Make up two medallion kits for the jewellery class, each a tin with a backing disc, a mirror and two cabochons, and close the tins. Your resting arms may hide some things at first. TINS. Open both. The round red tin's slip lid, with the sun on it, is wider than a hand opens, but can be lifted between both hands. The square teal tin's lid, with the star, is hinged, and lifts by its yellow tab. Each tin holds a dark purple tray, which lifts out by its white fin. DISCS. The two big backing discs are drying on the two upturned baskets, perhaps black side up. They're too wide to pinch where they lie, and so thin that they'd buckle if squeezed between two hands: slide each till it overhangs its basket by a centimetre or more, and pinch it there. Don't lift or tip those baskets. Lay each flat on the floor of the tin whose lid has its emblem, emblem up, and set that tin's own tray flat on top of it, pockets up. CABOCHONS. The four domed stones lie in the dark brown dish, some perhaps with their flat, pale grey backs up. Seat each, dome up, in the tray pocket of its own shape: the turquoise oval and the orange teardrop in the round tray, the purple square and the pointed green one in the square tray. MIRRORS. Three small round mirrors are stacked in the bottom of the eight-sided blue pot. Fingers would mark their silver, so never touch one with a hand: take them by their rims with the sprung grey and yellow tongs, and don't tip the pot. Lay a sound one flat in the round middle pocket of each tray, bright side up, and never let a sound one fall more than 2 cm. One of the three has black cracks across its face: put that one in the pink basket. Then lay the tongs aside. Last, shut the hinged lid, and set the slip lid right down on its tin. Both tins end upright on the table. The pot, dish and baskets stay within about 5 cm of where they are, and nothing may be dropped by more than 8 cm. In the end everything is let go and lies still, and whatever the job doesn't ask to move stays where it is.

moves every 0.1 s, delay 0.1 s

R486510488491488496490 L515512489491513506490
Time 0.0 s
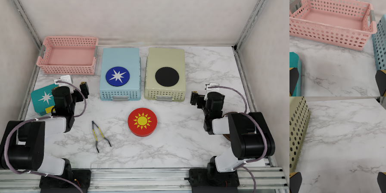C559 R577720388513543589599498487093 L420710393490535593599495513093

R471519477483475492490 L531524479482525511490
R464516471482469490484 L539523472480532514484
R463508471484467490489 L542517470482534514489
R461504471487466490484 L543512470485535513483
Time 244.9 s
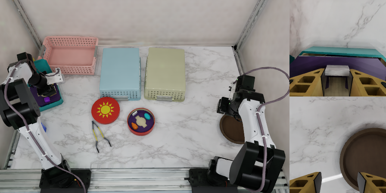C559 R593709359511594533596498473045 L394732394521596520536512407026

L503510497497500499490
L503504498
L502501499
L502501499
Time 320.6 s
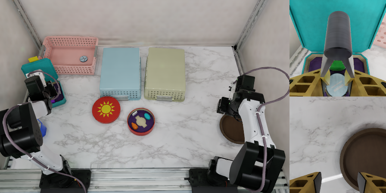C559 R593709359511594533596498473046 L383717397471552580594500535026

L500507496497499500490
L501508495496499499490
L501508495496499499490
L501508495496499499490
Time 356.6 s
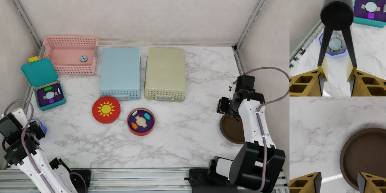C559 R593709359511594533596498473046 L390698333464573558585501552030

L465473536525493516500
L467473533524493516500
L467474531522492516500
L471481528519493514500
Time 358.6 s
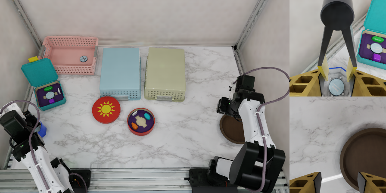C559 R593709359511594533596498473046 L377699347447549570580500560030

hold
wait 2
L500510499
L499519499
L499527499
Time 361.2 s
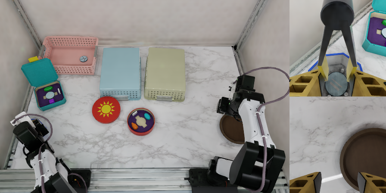C559 R593709359511594533596498473046 L377720347447548570580500561030

hold
L500501501
L500502501499501499500
L500502501
L500501501
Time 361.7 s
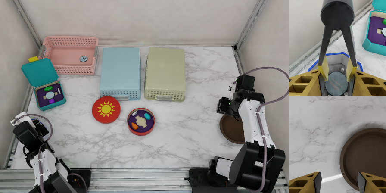C559 R593709359511594533596498473046 L377720347447549569580500561030

hold
L499498501
L499498501
L499498501
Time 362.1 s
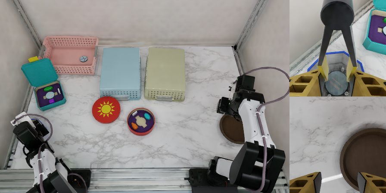C559 R593709359511594533596498473046 L376721347447549569579500561030

L500498502
L500499502
L501498502
L501498502
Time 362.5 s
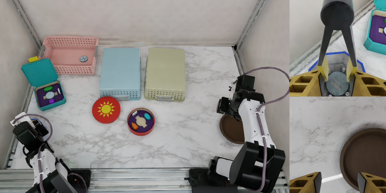C559 R593709359511594533596498473046 L376721346447549569579500561030

L501498501
hold
hold
hold
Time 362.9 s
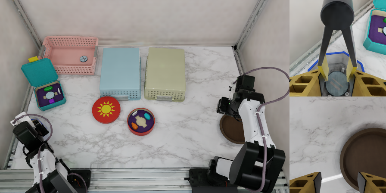C559 R593709359511594533596498473046 L376721347447549569580500560030

hold
L500500500499500499489
L500501500499500499489
L500501500499500499493
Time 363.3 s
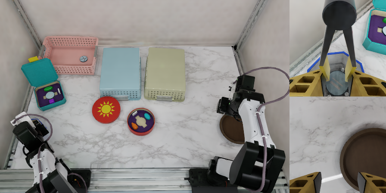C559 R593709359511594533596498473046 L376721347447549569580500560026

L500500500499500499493
L500499500499500500493
hold
L501500499499500499490
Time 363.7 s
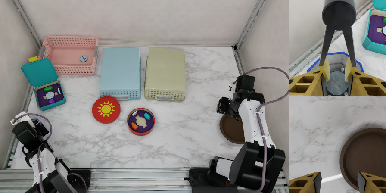C559 R593709359511594533596498473046 L376720347448550569580500560026

L501498498
L502496498498499498490
L502494497498499498490
L503492497
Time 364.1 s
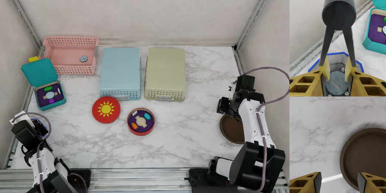C559 R593709359511594533596498473046 L376720347448551568580500560026

L502491495498499498490
L503490495497499497490
L503485495497499497490
L504481496497500498490
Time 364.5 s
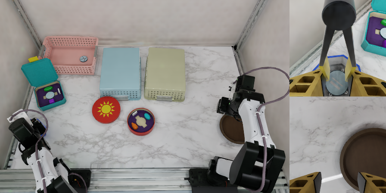C559 R593709359511594533596498473046 L377716346449553568580500560026

L503477496
L502475496
L503467502501501500490
L505460508503503502490
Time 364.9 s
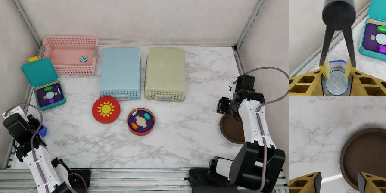C559 R593709359511594533596498473046 L377707346449554567580500560026

L517468522504510502490
L529479533503516502504
L541494538501521501490
L543497537501521500493
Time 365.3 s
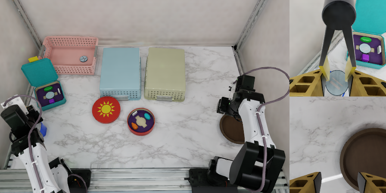C559 R593709359511594533596498473046 L383696354457550576587501549026

L544496536502520501493
L545490536504520501493
L548486535506521502490
L549483534508520502490
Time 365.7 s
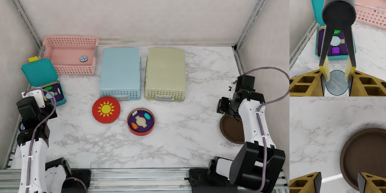C559 R593709359511594533596498473046 L400700364479555581597500525026

L553483530509520501490
L556484528508521501490
L558482524509521500490
L560482522509521500504
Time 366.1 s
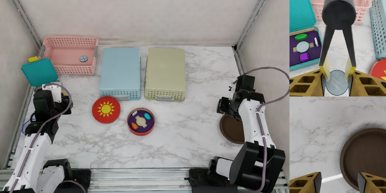C559 R593709359511594533596498473046 L420700371501556583600500499026

L563484516509521499500
L565485513508521499490
L566485508508521498490
L567484504508521498490
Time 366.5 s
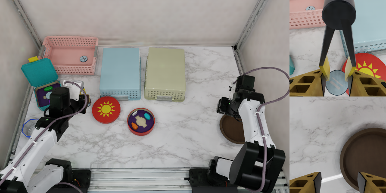C559 R593709359511594533596498473046 L441700373522555581596500474026

L568485499508521497504
L569486495508521497500
L568487489507521496490
L568486485507521496490
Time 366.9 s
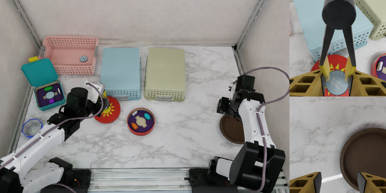C559 R593709359511594533596498473046 L464701370542555572587500450026

L568486480507522495490
L569486475507522495504
L565486474508521493500
L562485474509521492490
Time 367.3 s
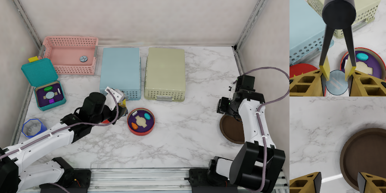C559 R593709359511594533596498473046 L486701360559554560571500430026

L543496484508513492490
L527508493507506493490
L512515498504502496504
L502522497501500499500
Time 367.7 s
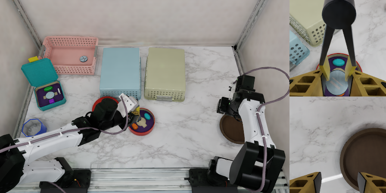C559 R593709359511594533596498473046 L498703354569550552560500420026

L500514497501500499490
L501506498
L501502499502500498504
L501503499
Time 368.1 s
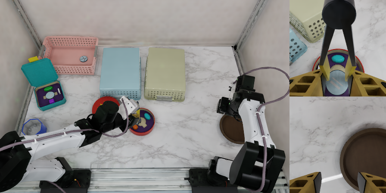C559 R593709359511594533596498473046 L498707353569551551560500420026

L501503498502500498490
L501503498
L501501499501500499504
L501498501
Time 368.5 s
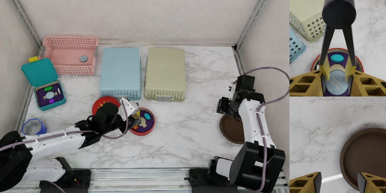C559 R593709359511594533596498473046 L498708352570550551559500419026

L500498502501499499490
hold
L500500501500499500504
hold
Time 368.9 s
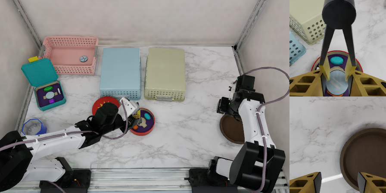C559 R593709359511594533596498473046 L499707353570549552559500419026

L499502499499500501490
L499502500
L499501500
L499502500500499501504
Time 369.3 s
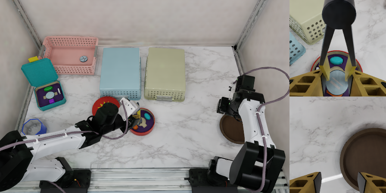C559 R593709359511594533596498473046 L499707353570549552559500419026

hold
L499501500500499501490
L499501500
L499501500499500500504
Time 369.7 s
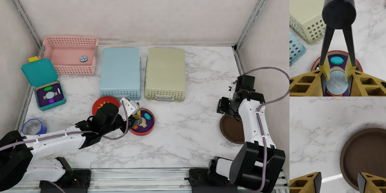C559 R593709359511594533596498473046 L499707353570549552559501420026

hold
L499501500499500500490
hold
L503503504501500498504
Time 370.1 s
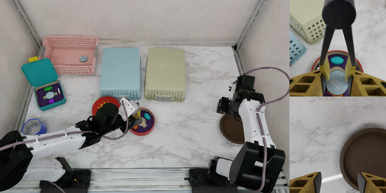C559 R593709359511594533596498473046 L499707353570549552560501420026

L507506507503500495500
L511507511505500493490
L513502513508499490490
L512494513508499491504
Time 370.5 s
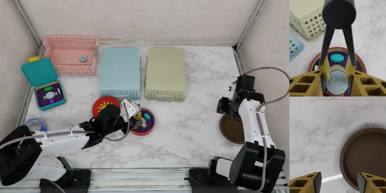C559 R593709359511594533596498473046 L500713354569550552560501420026

L510490510506500492500
L508489509505500494490
L506494506503500496490
L506499505501500498504
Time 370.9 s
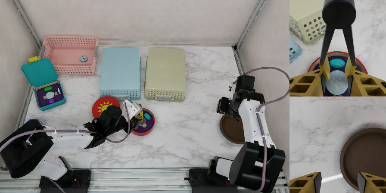C559 R593709359511594533596498473046 L502714356571546553560501420026

L506500505
L506500506501500498490
L506499507501500498490
L506500506500500499490
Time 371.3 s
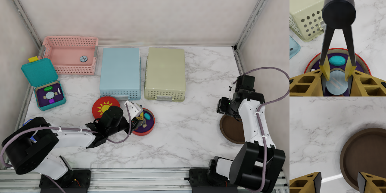C559 R593709359511594533596498473046 L502718356570548553560501420026

L507501506500500499504
L507499506500500499500
L507500506500500499490
L505500505
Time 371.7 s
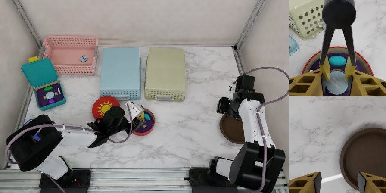C559 R593709359511594533596498473046 L503720356569550552560501420026

L504498504500500499504
L503498504
L503498503500500500490
L503498503
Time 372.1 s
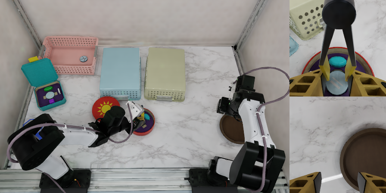C559 R593709359511594533596498473046 L503720357569550552560501420026

L504498503500500499504
L503497503
L503497503500500499490
L502496502
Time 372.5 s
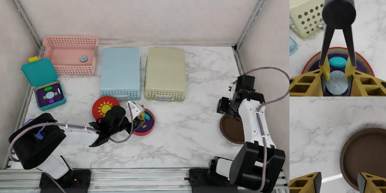C559 R593709359511594533596498473046 L503721357569550552560501420026

L502497501501500499504
L501498500
L501498500500500500490
hold
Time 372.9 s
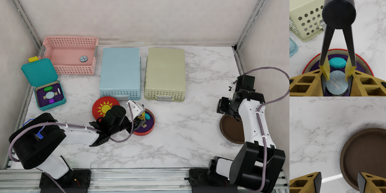C559 R593709359511594533596498473046 L504720357569550552560501420026

L500498501500500500504
hold
L500499500500500500490
hold
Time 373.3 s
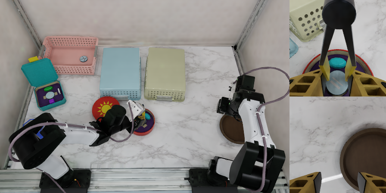C559 R593709359511594533596498473046 L504720358569550552560500420026

L500500499500500500504
L500501500
L499502500500500500490
L499503500
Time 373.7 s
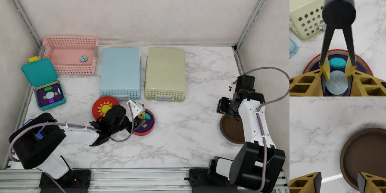C559 R593709359511594533596498473046 L504720358569550552560500420026

L500503499500500501504
L500503499
L499503500500500501490
L499503500
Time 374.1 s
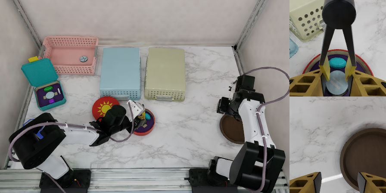C559 R593709359511594533596498473046 L504720358569550552560500420026

L499503500500500501504
L499503500
L499503500500500501490
L500503500
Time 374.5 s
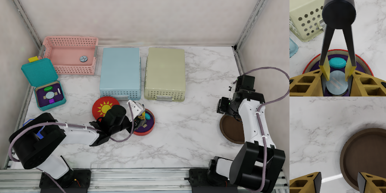C559 R593709359511594533596498473046 L504720358569550552560500420026

L500502500500500500504
hold
L500500500500500500490
hold
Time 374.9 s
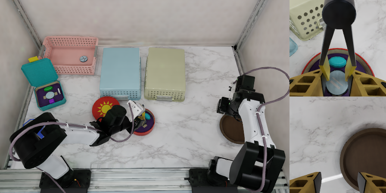C559 R593709359511594533596498473046 L504721358569550552560500420026

L500500500500500500507
L500499501
L500499501500500500508
hold
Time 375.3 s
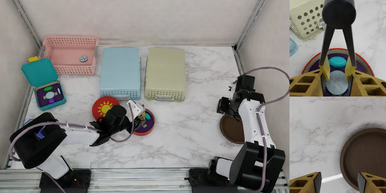C559 R593709359511594533596498473046 L504721358569550552560500420026

L501499500500500500514
hold
L501499501500500500496
L500499501500500500489
